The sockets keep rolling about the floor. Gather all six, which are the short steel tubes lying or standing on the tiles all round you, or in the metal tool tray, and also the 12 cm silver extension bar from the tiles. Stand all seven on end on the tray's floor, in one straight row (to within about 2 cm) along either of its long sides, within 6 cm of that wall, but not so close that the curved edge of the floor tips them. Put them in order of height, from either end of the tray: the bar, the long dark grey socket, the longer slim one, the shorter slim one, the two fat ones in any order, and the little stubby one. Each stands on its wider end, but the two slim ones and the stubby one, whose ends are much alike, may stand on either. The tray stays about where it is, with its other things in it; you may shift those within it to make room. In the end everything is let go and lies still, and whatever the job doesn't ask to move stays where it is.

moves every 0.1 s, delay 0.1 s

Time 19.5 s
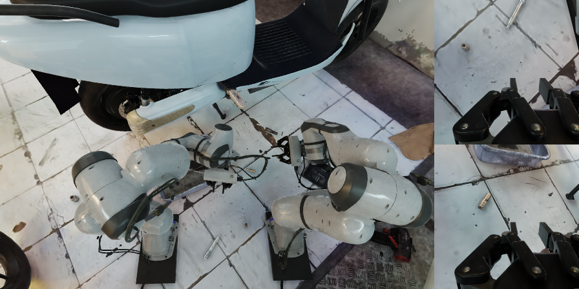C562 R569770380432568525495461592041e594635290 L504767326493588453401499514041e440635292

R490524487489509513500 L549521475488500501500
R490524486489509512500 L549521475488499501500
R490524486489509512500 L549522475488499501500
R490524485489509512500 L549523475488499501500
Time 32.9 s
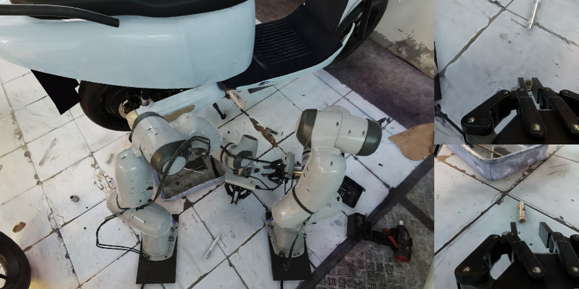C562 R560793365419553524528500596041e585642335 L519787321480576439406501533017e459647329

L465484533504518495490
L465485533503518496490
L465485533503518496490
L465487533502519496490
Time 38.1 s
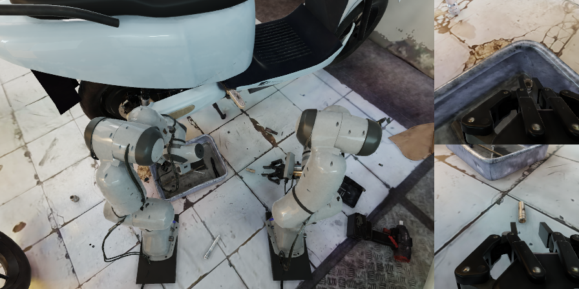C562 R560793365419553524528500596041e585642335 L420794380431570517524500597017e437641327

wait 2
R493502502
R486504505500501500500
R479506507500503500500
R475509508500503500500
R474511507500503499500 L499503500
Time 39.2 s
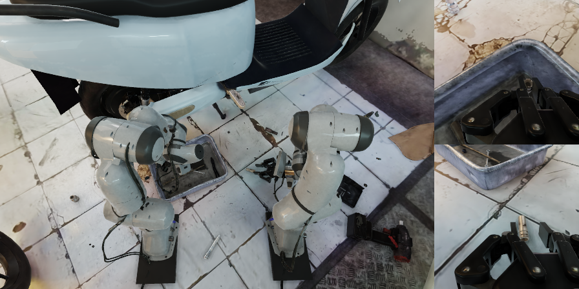C562 R549794368419552527532501595041e580643336 L419795379431570517524500597017e438642329

R496515501 L499510503
R495516502 L499510503
R494516504 L499509503
R494515505 L499508503
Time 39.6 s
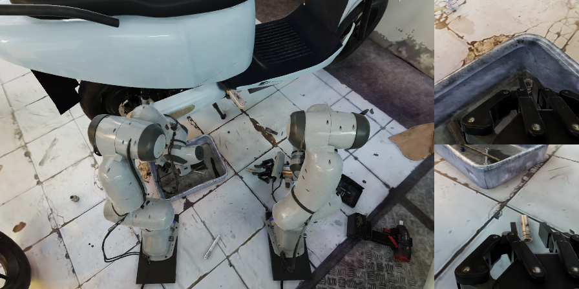C562 R548796368420553527533502594041e579644338 L419798379431570517524500597017e438643331

R493516505 L499507502
R492516505 L498507502
R492516505 L498507502
R493513505 L498506503
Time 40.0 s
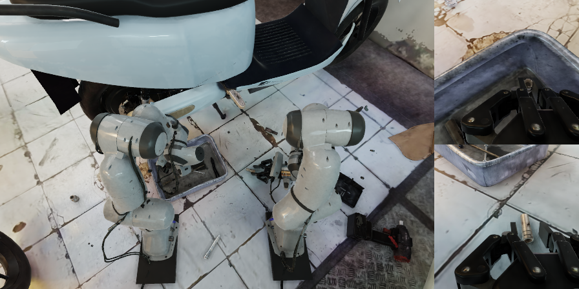C562 R547798368420554527533502594041e577645340 L419799379431570517524500597017e438644333

R495511504 L498505502
R496509504 L499505502
R496508504503499501500 L499505501
R496507504503499501500 L499505501
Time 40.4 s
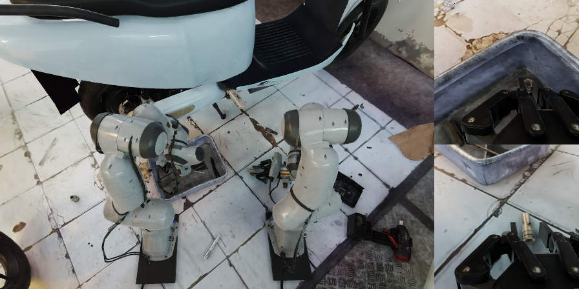C562 R547799368420555527533502594041e576647342 L419799379431570518524499597017e438644333

R496507504503499501500 L499505501
R497507502 L499505500
R499506501 L499505500
R500504500 L499505499
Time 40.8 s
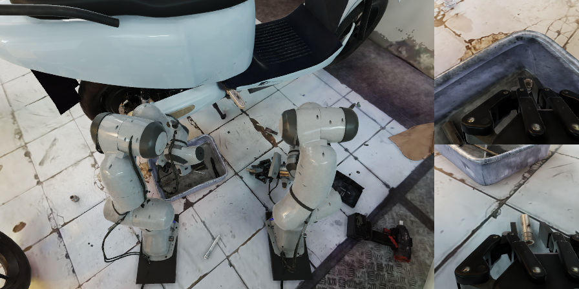C562 R545800369420553527532500595041e575648344 L419799380430570517524499597017e438644334

L499505499
L500505499
R500498501 L500505499
R500497500 L500505499
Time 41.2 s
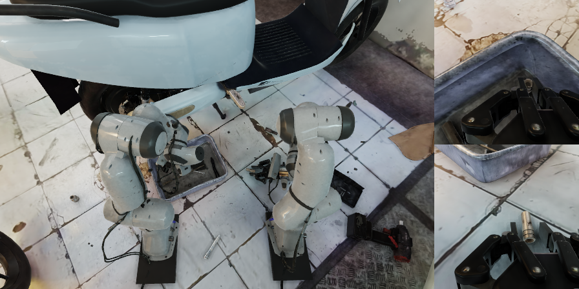C562 R545801369420553527532500595041e574649346 L419799380430570518524499597017e438644334

R500497500 L500505499
R500497500 L500505499
R500497500 L500505499
R500497500 L500505499
R500497500 L500505499
R500497500 L500505499
R500497500 L500505499
R500498500 L500505499
L500505499
L500505499
L500505499
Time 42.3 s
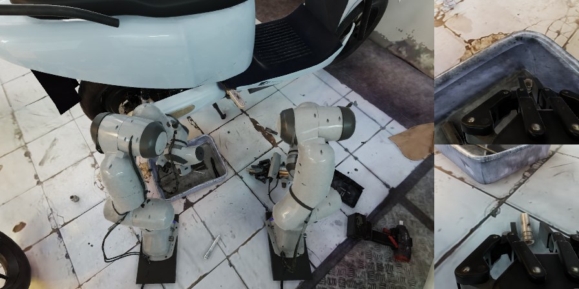C562 R545801369420553527532499595041e575649345 L419799380430570518524499597017e438644334

L500505499
L500505499
L500505499
L500505499
R500500499499500500460 L500505499499500499514
R500500499499500500460 L500505499499500499507
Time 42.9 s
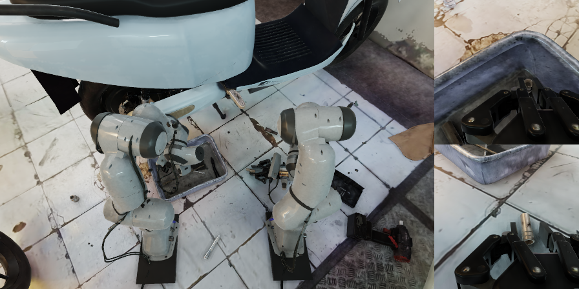C562 R545801369420553527532500595039e575649345 L419799380430570518524499597017e438644334

R500500499499500500464 L500505499499500499507
R500500500499500500474 L500504499
R500500500500500500483 L501502501
R500500500500500500484 L502500501
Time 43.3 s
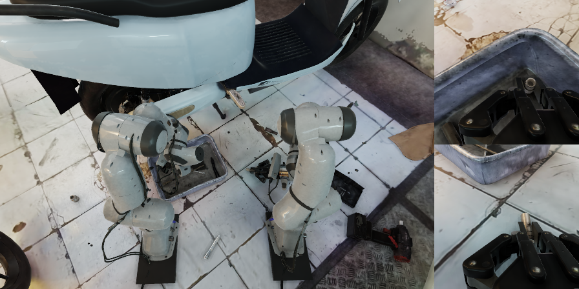C562 R545801369420553527532500595017e575649345 L419801379430570517523500597024e438645335

R500500500500500500484 L502498501
L502498500
L502498500
L502498500
L502498500
R501495500 L503493500
R502490500 L504488500501500501500
R501481500503498498490 L506485499
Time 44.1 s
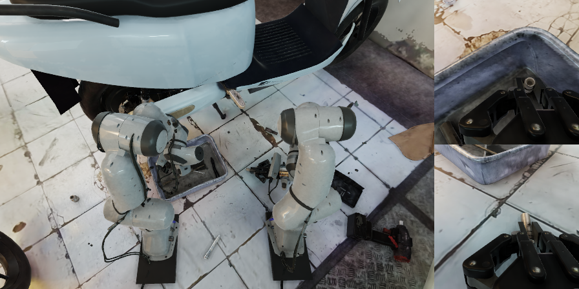C562 R545800369420553528532500595017e575648344 L419801380431570517523500597024e438645335

R500474501505496497490 L508482497
R490472505511492494490 L511479494
R481472509516489491490 L513476492
R471474510519486489490 L512468490500498501500
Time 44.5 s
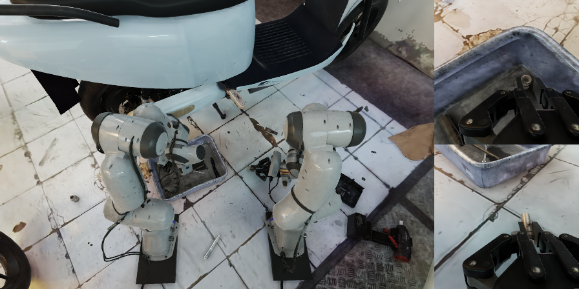C562 R545795371421554528529493595017e577644337 L422799381432571517523498597024e439644333

R464477511521485487490 L510461488501496499500
R461478510522485486490 L501459489502491496500
R462479508522485486490 L492460490503487493500
R463479507521484486490 L483467490503484490500
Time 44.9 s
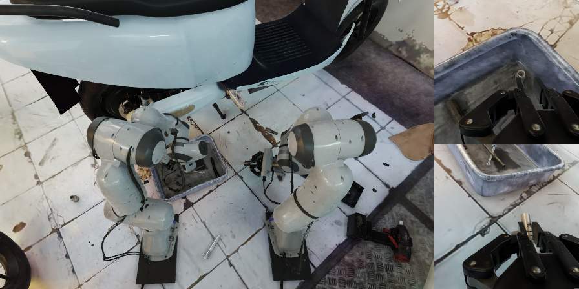C562 R536789375424558529514472595017e577638324 L426792381434573515517495598024e438640325

R464478507521484485490 L476474489502482487500
R464478508521484485490 L468479485501482485500
R462477510521484485490 L464483482500482484500
R461478511521483485490 L461485478499482482500
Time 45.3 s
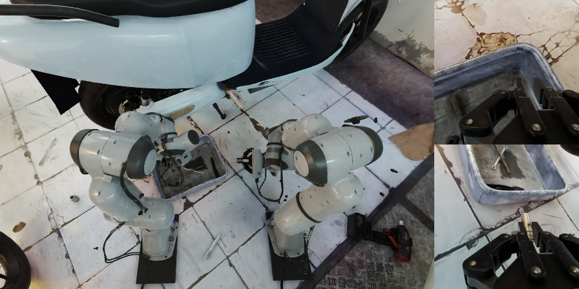C562 R525782377428563530493451587017e578635313 L420786380443582506496490599024e433636313

R460480511521483485490 L460486476499483482500
R461483511520482484490 L459487474498484481500
R461485510519482484490 L459489472498485481500
R461488510518482484490 L459491473498485480500
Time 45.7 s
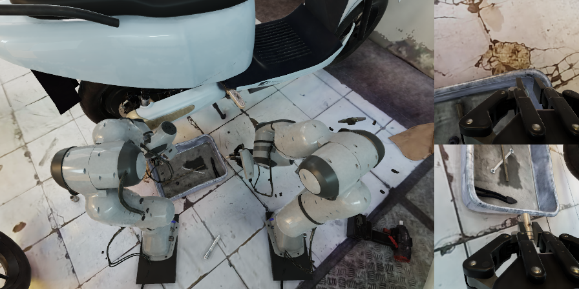C562 R515775379433567532472437572017e578634307 L407783376460591497477493597024e428634303

R460489511518482484490 L459494475498486480500
R460492511517481484490 L459497479499486481500
R460494510516481484490 L459500483499486481500
R461498510515481484490 L459503489499486482500
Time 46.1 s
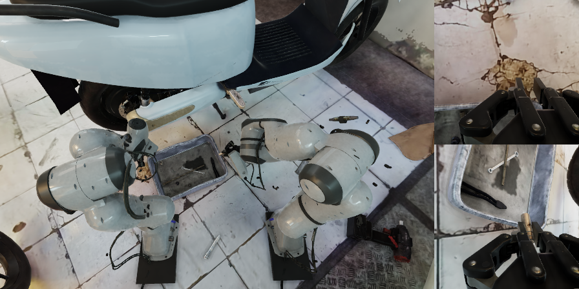C562 R507770382437570533454431557017e576634306 L395782371477597493463498593024e423634297

R462502510514481484490 L458505495499486483500
R463506510512482484490 L457508502500487484500
R463508509512482484490 L456512506500487485500
R463510509511482484490 L456515509500487486500
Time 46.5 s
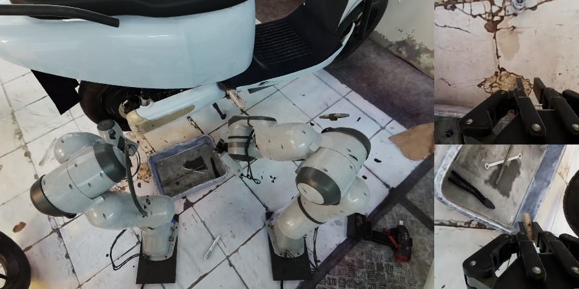C562 R498766384441573534437432537017e573635306 L382782370496600494449503586024e419635299

R462512509511482484490 L456517511500487486500
R461514510512481484490 L457517513502487487500
R460515510512479483490 L458516514504486487500
R459518510512479483490 L462512512506486487500
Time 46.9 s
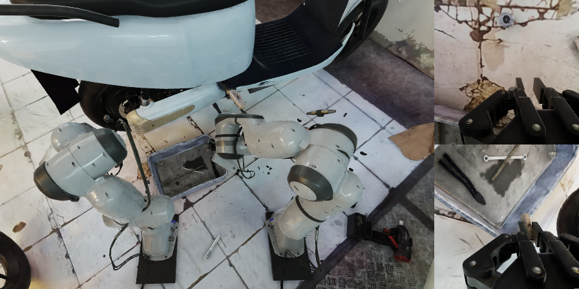C562 R490765386446576535424438518017e567636310 L368785372509600501436505577024e416636310

R459521510512478482490 L466509510508486487500
R459524510512478482490 L472505509511486487500
R460527511512478482490 L478502510513486487500
R461530512513478482490 L483499511515486487500
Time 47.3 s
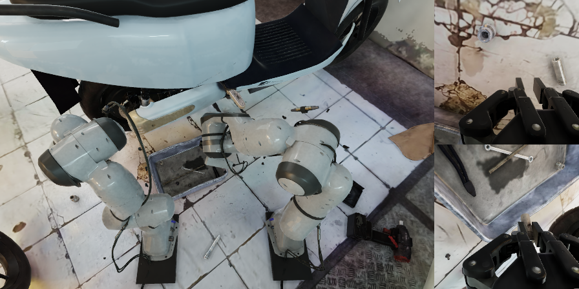C562 R481765387450579535415448494017e559639314 L354787374515598514425503566024e413639319

R462532513513478482490 L487498513517486488500
R463534513513478481490 L489498513518487488500
R463535513513478481490 L491498513518488488500
R463537512513478481490 L491497514519488488500
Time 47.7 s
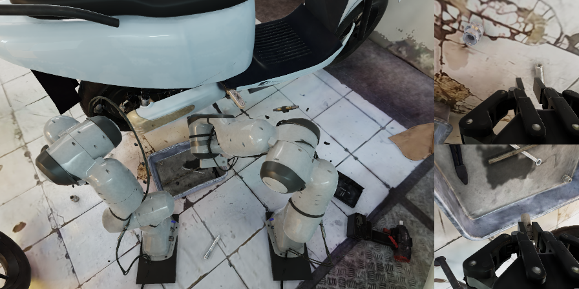C562 R470770389455581536412464470017e548644317 L346786375519592534414498551024e408641321

R463538512513477480490 L491497514519488488500
R465541511513478480490 L493497515519489489500
R467542510512480481490 L495497515518490490500
R471542508510482483490 L497498515516492491500
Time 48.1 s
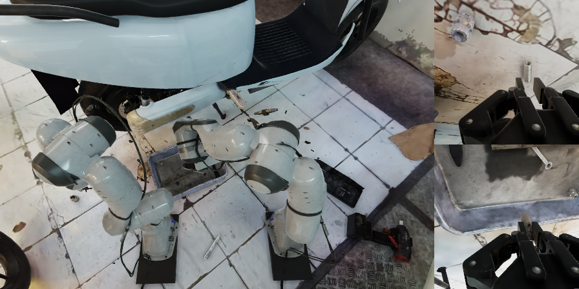C562 R463775391459583538414480453017e539649319 L342785375520585550409497540024e405642321

R479535507508487487490 L500498515512495493500
R483533507506490490490 L502500515510497494500
R486530506505491492490 L503501516509498494500
R488529506505492492490 L503502516509498494500
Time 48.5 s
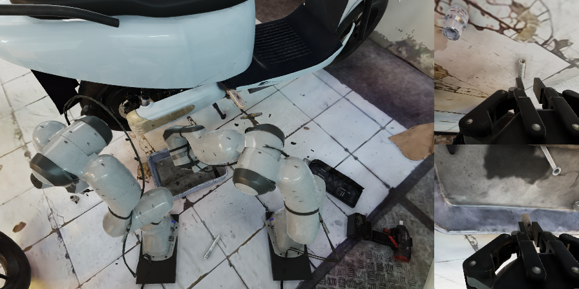C562 R458781392463584539418490444017e531655320 L340785375519579558406498534024e402643322

R489528506504492493490 L503502515508498495500
R489527505504492493490 L503502514508498495500
R490527504504492493490 L503501514508499495500
R490527503504493493490 L503501514508499495500
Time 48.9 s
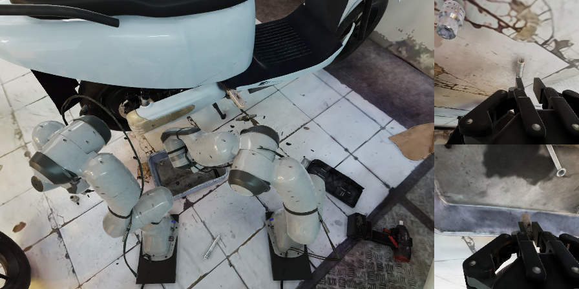C562 R456784393464585540419493442017e528658320 L340786376519576562405499531024e401645324

R490527503504493493490 L503501514508499496500
R492524502503493494490 L504500514507499496500
R493521502503494495490 L505499513506500497500
R495519502503494495490 L505498513505500497500
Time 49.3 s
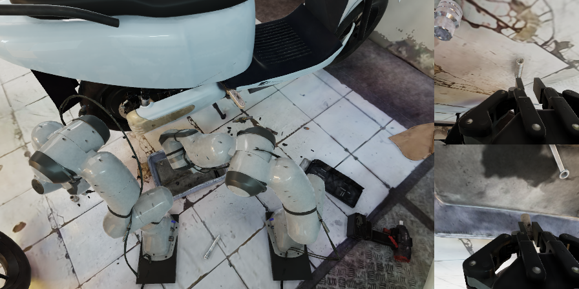C562 R455786393465585540420495441017e526660320 L339787377520574564405499530024e399646325

R495518502503494495490 L505497513505500497500
R494517501502494496490 L505497513505500497500
R494518500502495496490 L504498510504500498500
R495517500502496496490 L502499506503500499500
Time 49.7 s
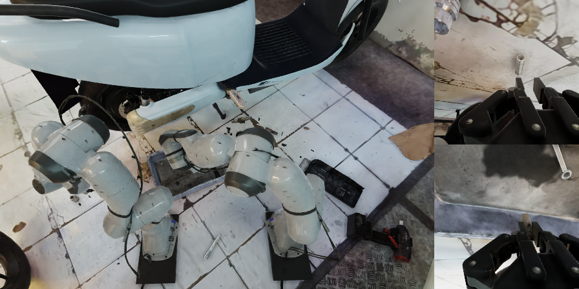C562 R455787393466585541421497439017e525661320 L340787379521572566405500530024e399646325

R496513500501497497490 L501500503
R497508500
R500502502
R501497501
